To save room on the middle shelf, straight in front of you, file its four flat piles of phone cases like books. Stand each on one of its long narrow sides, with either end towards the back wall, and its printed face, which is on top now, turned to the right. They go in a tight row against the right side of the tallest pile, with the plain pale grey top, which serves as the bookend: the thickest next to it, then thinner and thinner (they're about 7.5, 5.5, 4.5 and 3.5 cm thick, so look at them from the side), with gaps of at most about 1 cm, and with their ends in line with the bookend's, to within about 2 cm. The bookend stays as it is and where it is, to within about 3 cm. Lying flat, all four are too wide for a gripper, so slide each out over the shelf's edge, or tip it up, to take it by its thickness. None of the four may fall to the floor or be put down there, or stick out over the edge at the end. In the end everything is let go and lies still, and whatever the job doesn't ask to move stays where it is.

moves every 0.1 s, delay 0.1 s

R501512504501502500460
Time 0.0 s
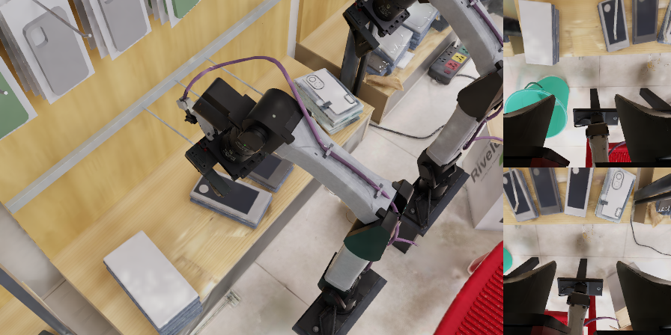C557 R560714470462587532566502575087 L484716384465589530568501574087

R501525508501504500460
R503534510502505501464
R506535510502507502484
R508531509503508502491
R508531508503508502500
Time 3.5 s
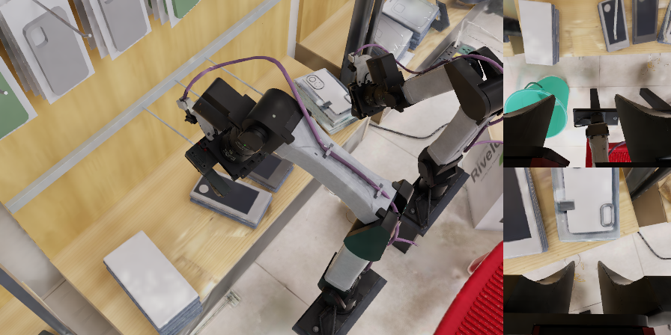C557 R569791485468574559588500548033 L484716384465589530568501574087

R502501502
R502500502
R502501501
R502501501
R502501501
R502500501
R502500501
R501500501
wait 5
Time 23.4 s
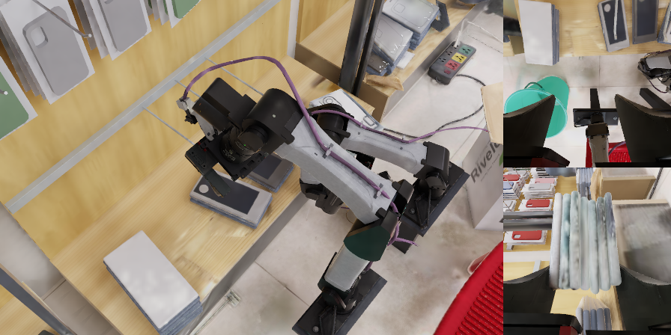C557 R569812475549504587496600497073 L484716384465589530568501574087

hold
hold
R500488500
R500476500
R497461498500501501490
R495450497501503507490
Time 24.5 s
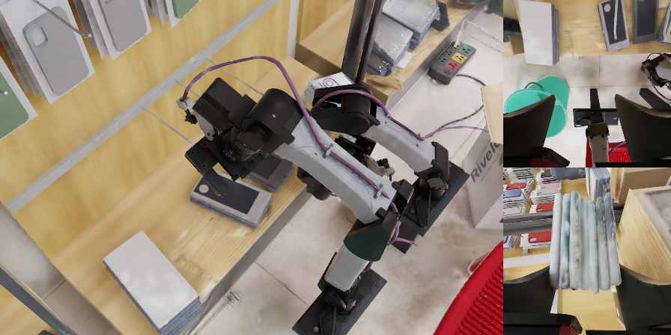C557 R563788469551514585485599493073 L484716384465589530568501574087

R476480462492504520490
R476486465492504519490
R474486465492503519490
R471486465491501519490
R470487465491501519490
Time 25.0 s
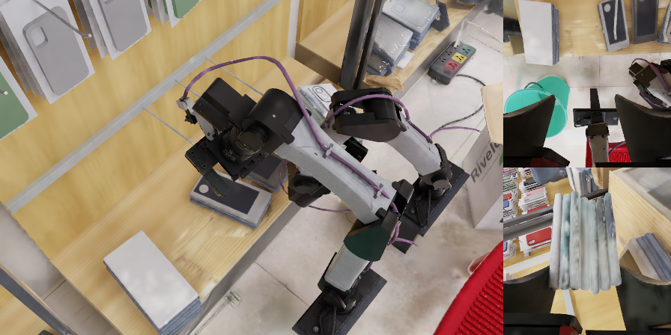C557 R552781455547533582466592482073 L484716384465589530568501574087

R470487465491500519490
R469488465491500519490
R469488465491499519490
R468487465491499519490
R467487464490499519490
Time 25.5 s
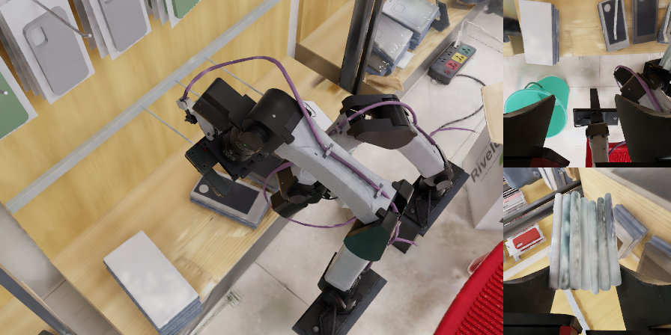C557 R540780441539551577452582470073 L484716384465589530568501574087

R467487465490499519490
R467487465490498519490
R466488464490498519490
R465487464490498519490
R465487464490498519490
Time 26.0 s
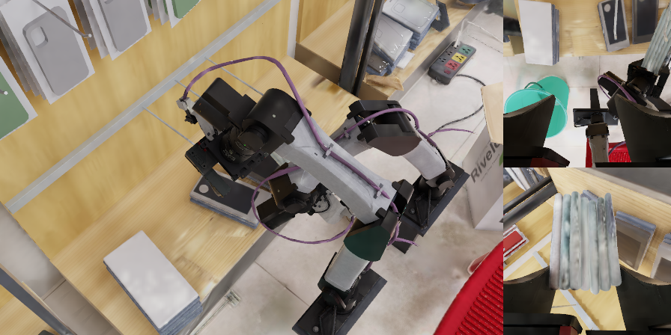C557 R527780428527567570441568457073 L484716384465589530568501574087

R465489464489498519490
R467490465490498518490
R467491465490498517490
R466492464490498517490
R467494465490498516490
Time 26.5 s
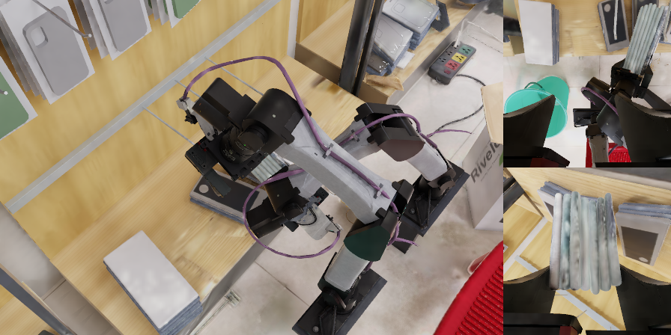C557 R514779415510580560432549446073 L484716384465589530568501574087

R467497465490497515490
R467498464490497514490
R468497465490497514490
R467497464489498514490
R466497463489498514490
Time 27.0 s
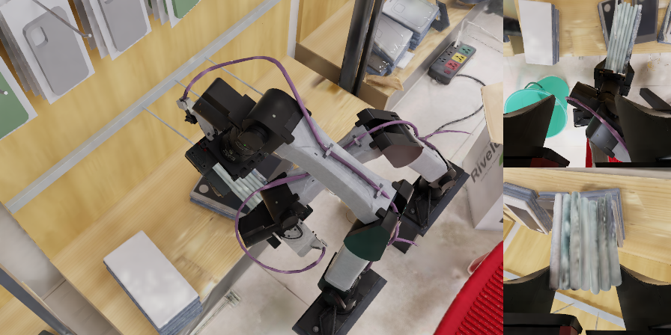C557 R502781403494588548428530437073 L484716384465589530568501574087

R467498464489498514490
R467499464488497514490
R466499464488497514490
R467498466488498514490
R466499466488498514490
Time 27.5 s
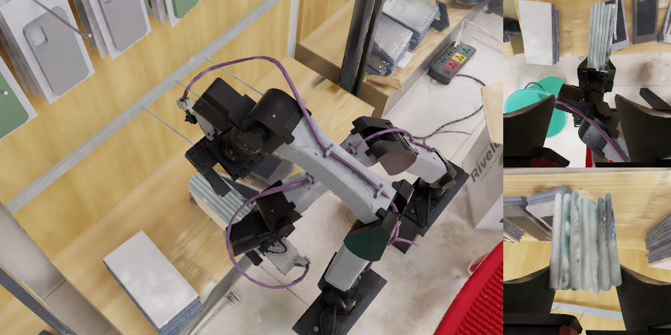C557 R489784391478592534428508431073 L484716384465589530568501574087

R465501465487497514490
R468499468487497513490
R472500474488498511490
R474500479489499510490
R474499482490499510490
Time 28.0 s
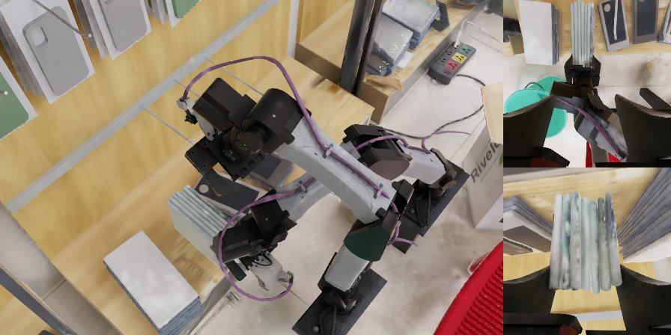C557 R477789381464592518432487428073 L484716384465589530568501574087

R480496487493500508490
R482494491494501507490
R482493495494502507490
R481492496494502507490
R482492498495502507490
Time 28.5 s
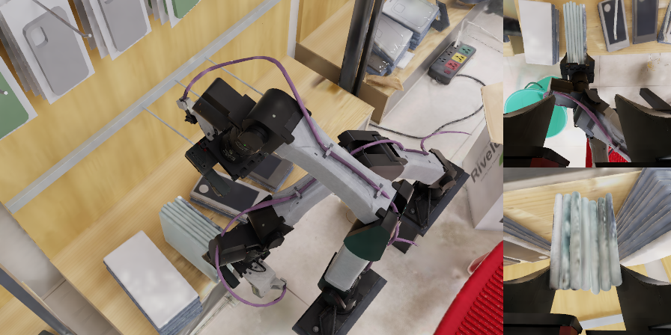C557 R473793379461591513434482427073 L484716384465589530568501574087

R482492498495502507490
R483492498495502507490
R484492498495502506490
R485491498496502506490
R487489497496502506490
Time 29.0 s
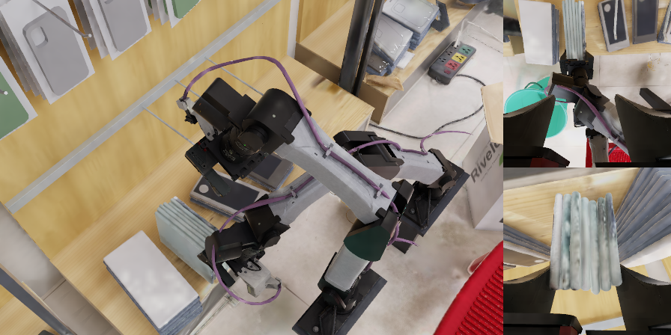C557 R470796380459591511435479427073 L484716384465589530568501574087

R488487495496502506490
R488485495496503506490
R489485495497503506490
R489485496497503506490
R489485496497503506490
R489485496497503506490
R489485496497503506490
R489485496497503506490
R489486496497503506490
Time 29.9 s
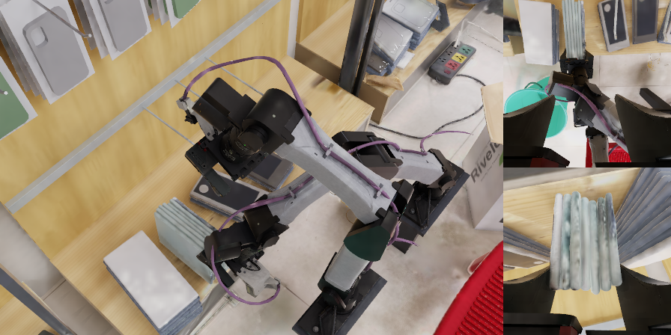C557 R470796380459591510435479427073 L484716384465589530568501574087

R491487496497502505490
R495491498498502503490
R497493499498502502490
R496493499498502502490
R497493499498502502490
R497493499498502502490
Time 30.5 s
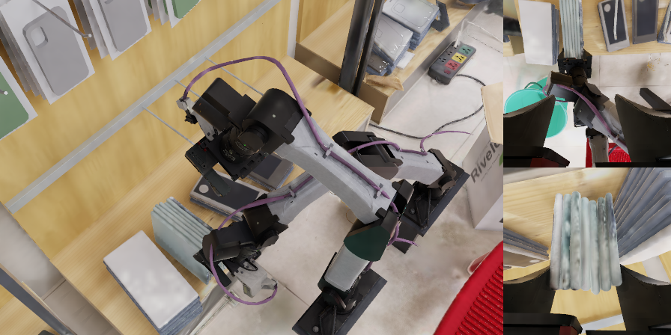C557 R468794379456590509436476427073 L484716384465589530568501574087

R497494499498502502490
R497494499498502502490
R497494499498502502490
R497494499498502502490
R497494499498502502490
R497494499498502502490
R498494499
R498495499
R498495499
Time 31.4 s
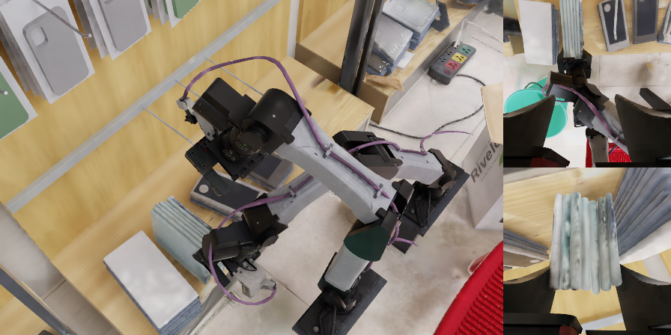C557 R468794379456589509435475429073 L484716384465589530568501574087

R498495499
R498495499
R499496499
R499496499
R499496500
R499496500
R499496499
R499496499
R499496500
R497502496500500501490
R495508492501499500490
R494514488
R496521488502498498490
R500518491503498498490
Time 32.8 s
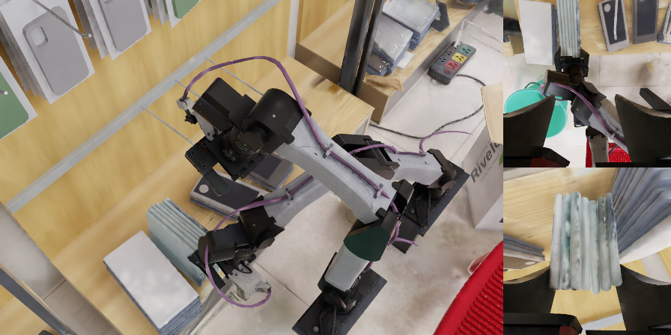C557 R465795378454589508435473429073 L484716384465589530568501574087

R500512491503498499490
R498506490
R495503491
R495504493
R497506494
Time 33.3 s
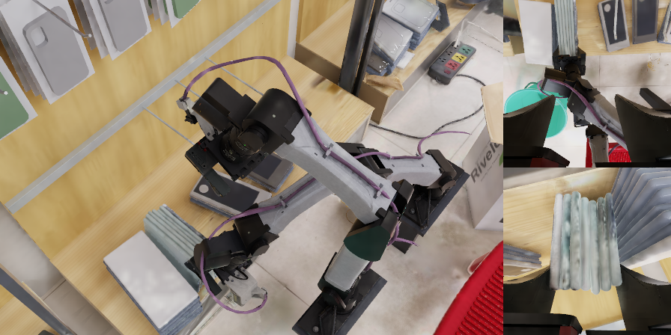C557 R462799376455589508435474429073 L484716384465589530568501574087

R497507494
R496506494
R496505493
R496505493
R497505494
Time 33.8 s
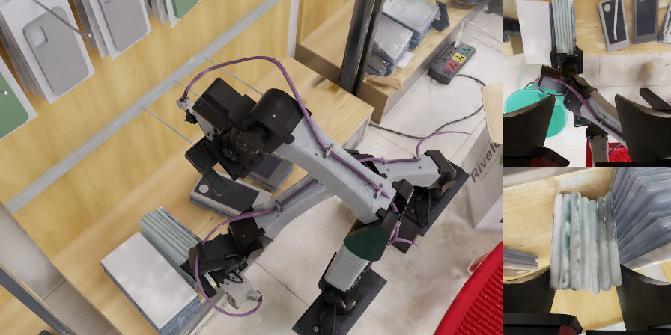C557 R460801375455589509435474429073 L484716384465589530568501574087

R499504495
R501503496
R502503496
R502503496
R503503496
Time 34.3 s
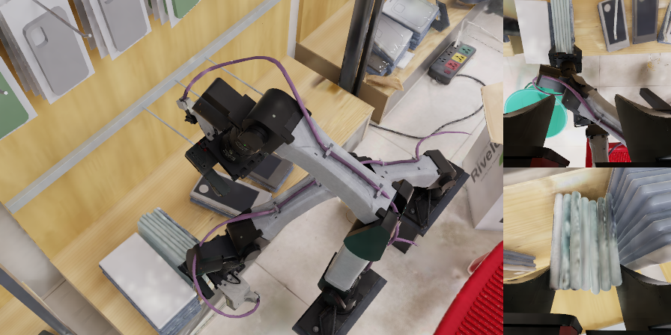C557 R459801375455589509435474429073 L484716384465589530568501574087

R503503496
R503503496
R503503496
R503503496
R503503496
R503503496
R503503496
R502503497
R502502497
R501501498
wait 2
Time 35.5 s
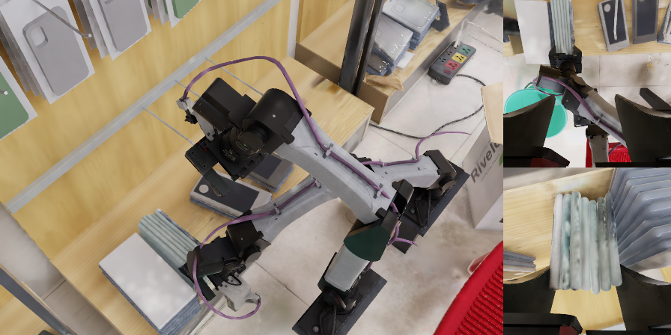C557 R459802374455589510435475428073 L484716384465589530568501574087

R500500497
R499500496
R499502495
R499503494
R500505495
R501507495
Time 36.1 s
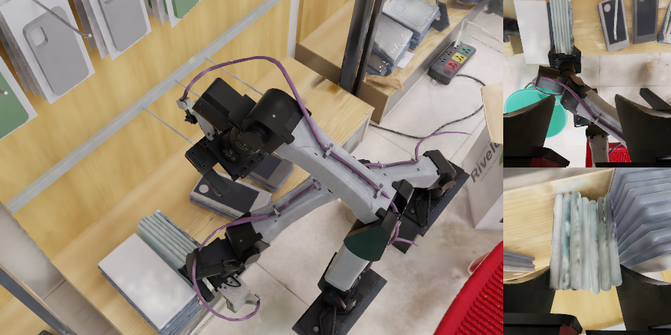C557 R459803373456589510435476428073 L484716384465589530568501574087

R501505496
R501505497
R501504497499500499514
R501504497499500499508
R501504497499500499506
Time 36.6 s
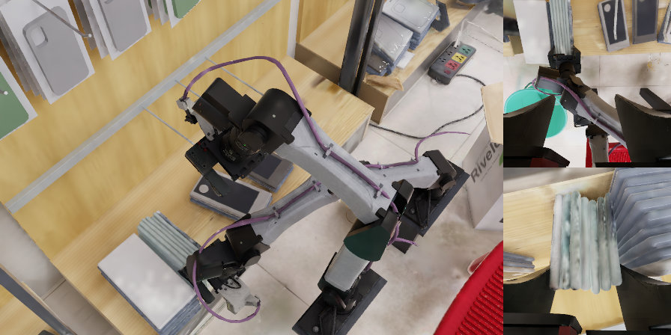C557 R458803373455589511435476428078 L484716384465589530568501574087

R504508499
R506511500
R506512500499500497500
R506512500499500497500
R507511500499500497500
R507510500499500497500
R511501498499500497500
R515492496500499496500
R520479493499500496500
R522466491
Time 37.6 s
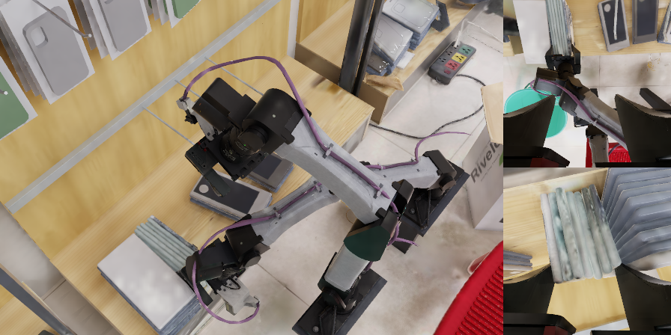C557 R459802372455589511436477427081 L484716384465589530568501574087

R519460494495504501500
R517463498492509504500
R518476506489515505500
R520487512487519504500
R524494516486522504500
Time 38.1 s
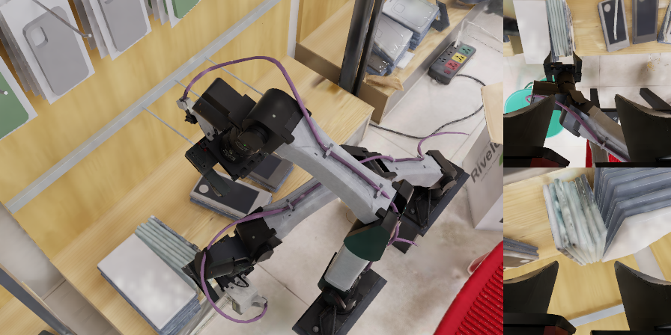C557 R464790370452587509431469435081 L484716384465589530568501574087

R525494517485523504500
R525493520484524505460
R525492522484524505460
R527494524484525505470
R528496525483525505491
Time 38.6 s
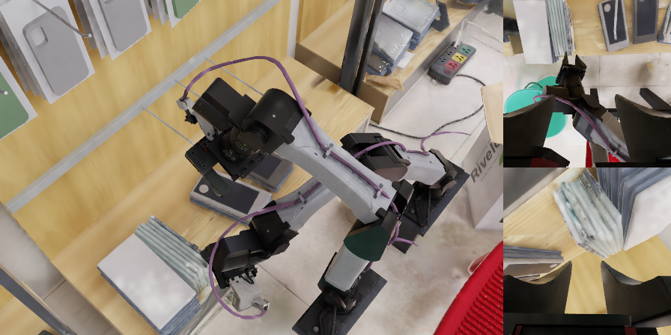C557 R471790375447584509421455458040 L484716384465589530568501574087

R529498528483525505495
R529498530483526505500
R529498532484526505500
R530499531484526505500
R531501531483525505500
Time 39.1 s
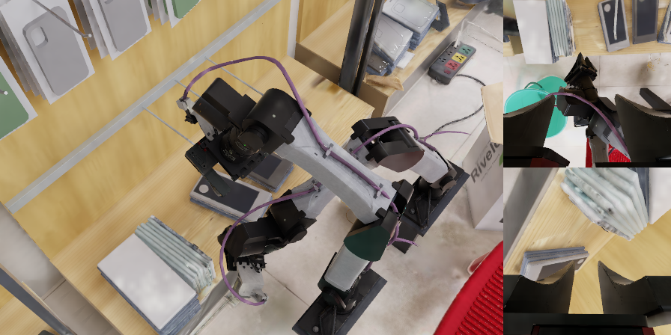C557 R479789383442581510419443489033 L484716384465589530568501574087

R531501531483525506500
R532502532483525506500
R533502532484525506500
R534504532484525505500
R534504532483525506500
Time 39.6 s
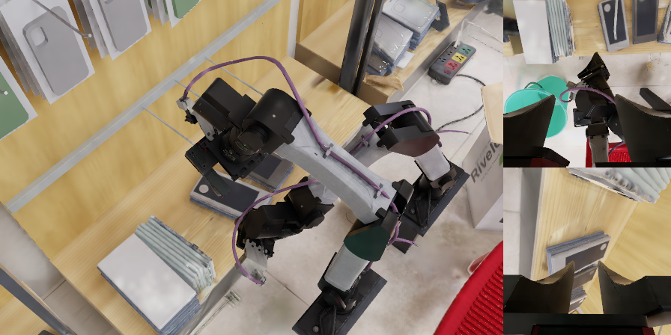C557 R489790393437577513427436522033 L484716384465589530568501574087

R534504531483525506500
R535505531483525506500
R535505530483524507500
R535506531483524507500
R536507531484524506500
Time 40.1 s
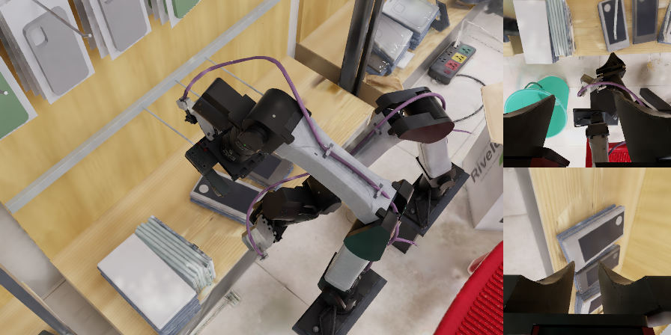C557 R500791404434572519446436555033 L484716384465589530568501574087

R536507530484524506500
R536507529483524507500
R536507529483524507500
R536507529483524507500
R536508528484524508500
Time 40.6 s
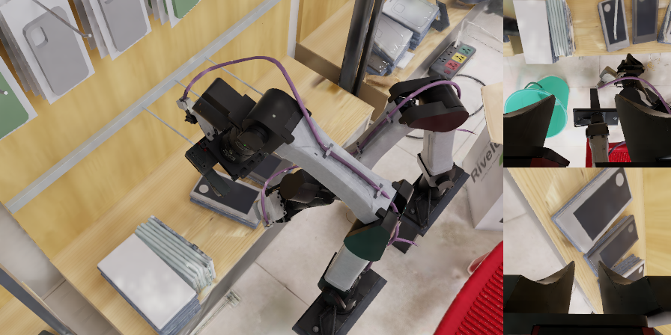C557 R509792414433569525469442576033 L484716384465589530568501574087

R536508528484524508500
R537509528484524507500
R536509528484524508500
R535508526484524508500
R536508525484523508500
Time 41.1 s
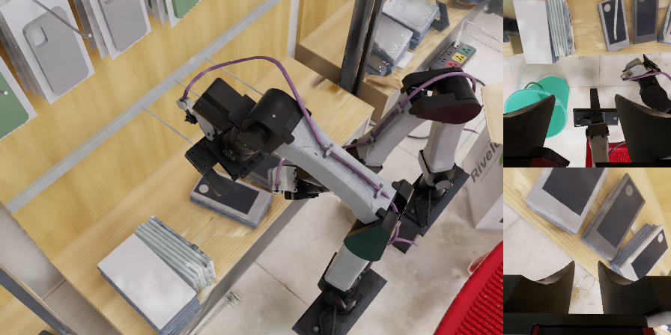C557 R520794426434566535502456590033 L484716384465589530568501574087

R535508525484523508500
R534508524484523509500
R534509523483522509500
R533509522483522509500
R532509520483521509500
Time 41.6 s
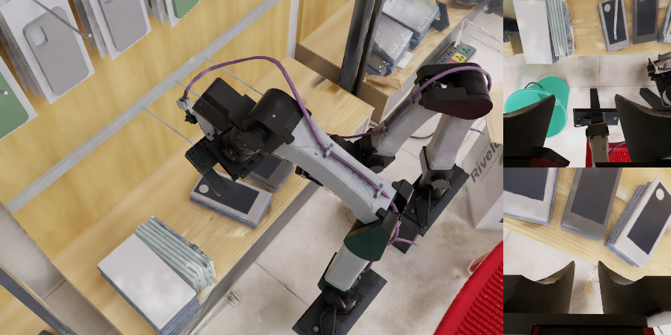C557 R530794439438564545535471589033 L484716384465589530568501574087

R529508519483520509500
R527508517484519509500
R521507509487513507500
R519507506488511506500
R518507505488510505500
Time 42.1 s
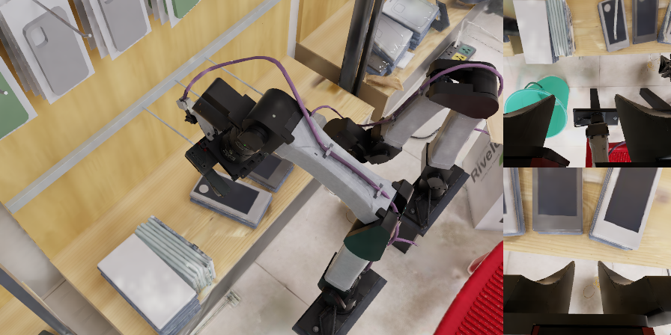C557 R536795447442564551556486582033 L484716384465589530568501574087

R518506506489510505500
R516507501491507504500
R516509498491505503500
R516509498492505502500
R515507500492506503500
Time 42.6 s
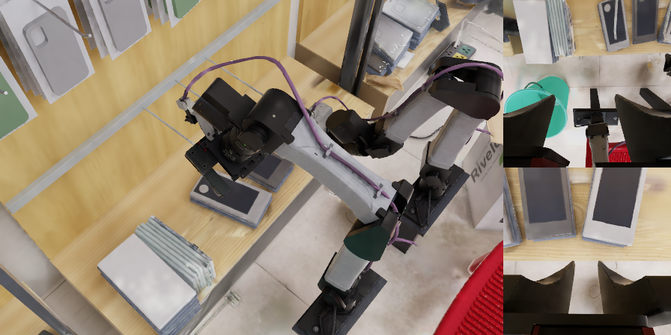C557 R538794452444564553566495575033 L484716384465589530568501574087

R514506498493505503500
R515507499493505502500
R515507499492505502500
R515508498493504502500
R512507494494502502500
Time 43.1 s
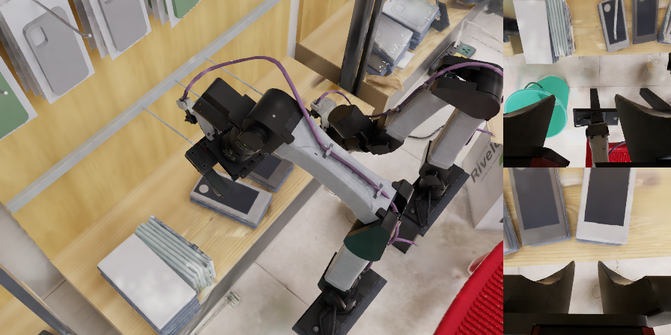C557 R539794455446564555571499570033 L484716384465589530568501574087

R511508492495500501500
R511507492495500501500
R511507492495500501500
R511507493495500500500
R512508493495500500500
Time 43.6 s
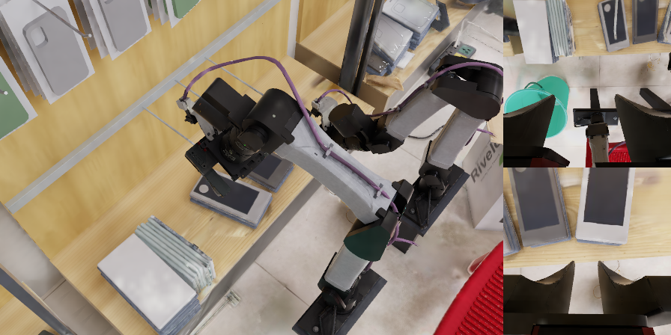C557 R539794455446564554571501570033 L484716384465589530568501574087

R512507493496501500500
R511507493496500500500
R511507493496500500500
R511507493496500500500
R511507493496500500500
R512508493496500500500
R509506494496500500500
R505504496
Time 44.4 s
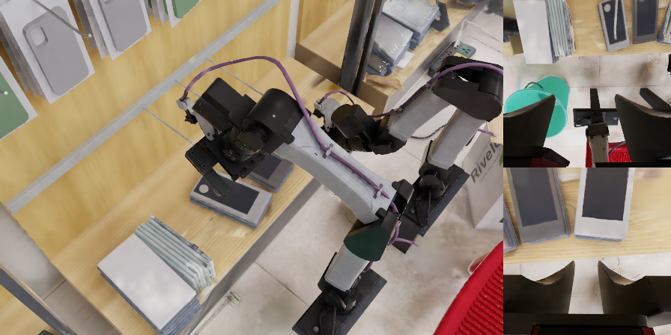C557 R541795454446566553571502570033 L484716384465589530568501574087

R503502497
R503502497
R503502497
R503502498
R503502498
R503502498
R504502498
R504502498
R504503497
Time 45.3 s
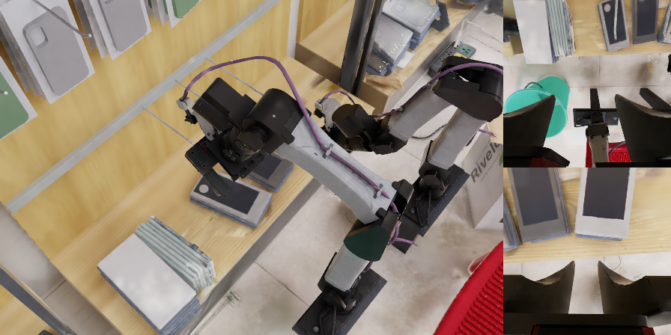C557 R541795454446566552571503570033 L484716384465589530568501574087

R504504497
R504504497
R503503498
R504503498
R493503509500501500500
R483502520
R480502521500501500500
R473497525502500502500
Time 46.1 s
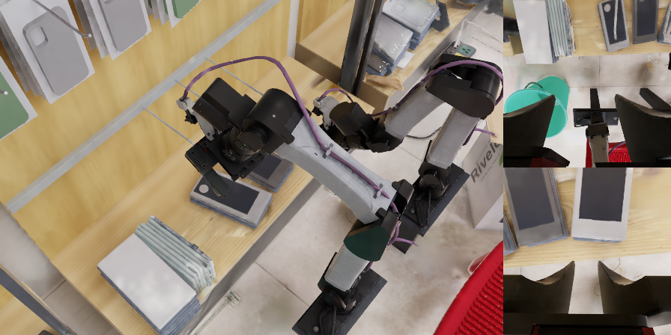C557 R540796457448567553573504568033 L484716384465589530568501574087

R470498528
R467500532502500501500
R475499524
R475500524503499501500
R473501528503499501500
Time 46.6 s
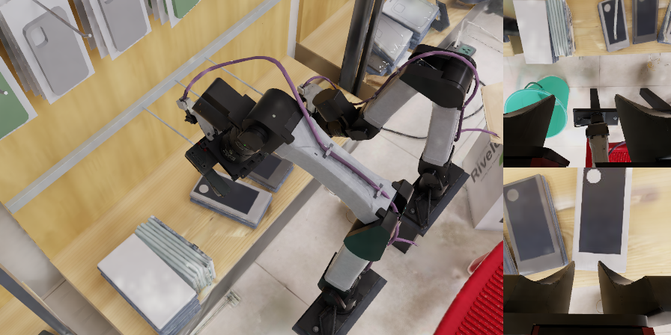C557 R530796467448565555575504566033 L484716384465589530568501574087

R469503534503499501500
R476501525502498501500
R476502525503498501500
R473503527503498501500
R469505533503499501500
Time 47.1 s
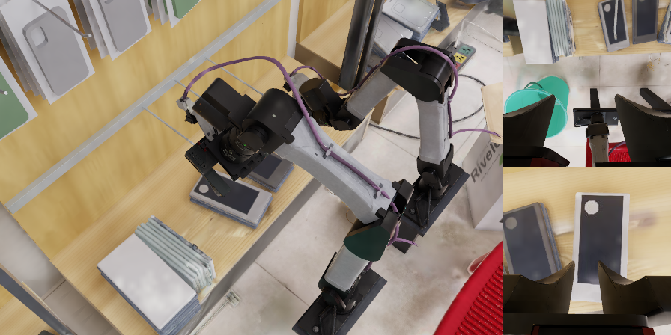C557 R521796479447562558576504565033 L484716384465589530568501574087

R478504525
R478505525502499501500
R476507528502499501500
R471508534503499501500
R479507524
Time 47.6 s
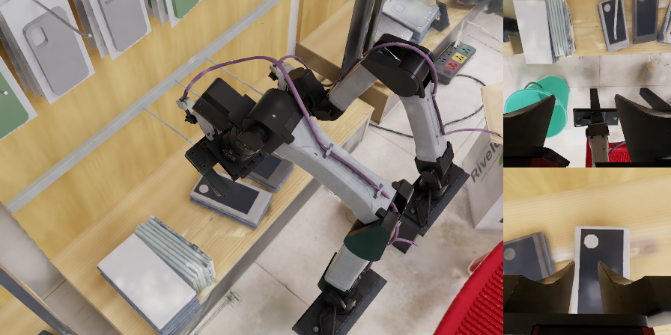C557 R510797490446558561577504564033 L484716384465589530568501574087

R479508524502498500500
R477509527502498500500
R473511534503499501500
R481510524
R481512524502499500500
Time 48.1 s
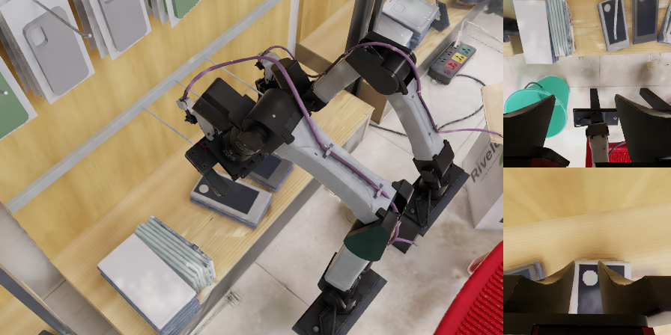C557 R501799502445555563577504564033 L484716384465589530568501574087

R478514527502499501500
R478515529
R488521520499499497500
R493525513497499493500
R498527507495498491500
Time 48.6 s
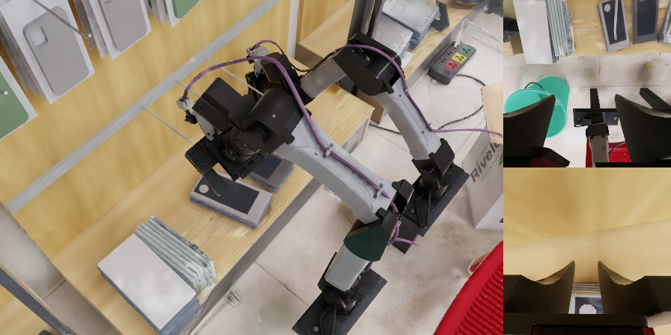C557 R494803512446554564578504563033 L484716384465589530568501574087

R501526505494498491500
R502522504495498492500
R501518504496498494500
R504514495497498495500
R509511488497498496500
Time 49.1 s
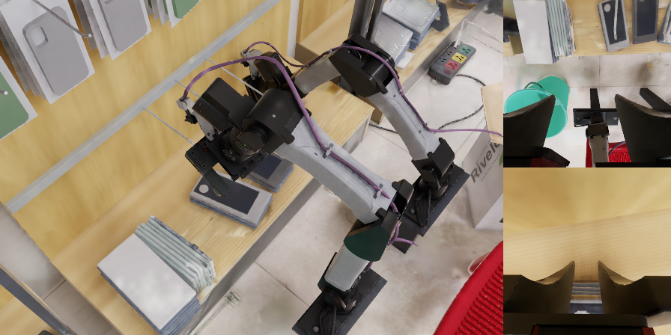C557 R496810512452565559578500563033 L484716384465589530568501574087

R516510477495497494500
R522509466493495493500
R522500462493494493500
R523501460493493493500
R521500458493492494500
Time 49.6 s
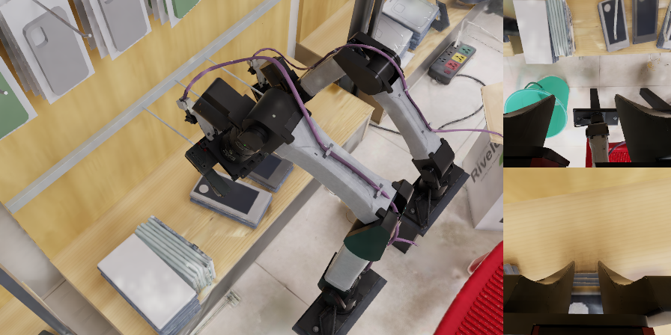C557 R504813504457573553577499564033 L484716384465589530568501574087

R518500458494491494500
R511499468495493496500
R509499472496493496500
R509498475497494497500
R511498474497494497500
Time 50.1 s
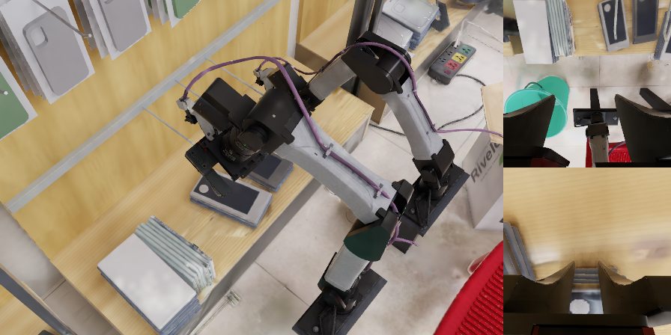C557 R512813493459579545574499568033 L484716384465589530568501574087

R509499476497494497500
R507499479497494497500
R506499482498495497500
R505499483498495498500
R505499483498495498500
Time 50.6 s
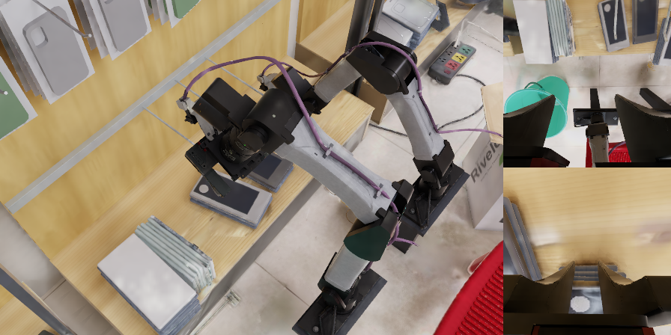C557 R516813487460582542572499570033 L484716384465589530568501574087

R505499483498495498500
R505500483498495498500
R503500485498495498500
R502500488498496498500
R501499490499496499500
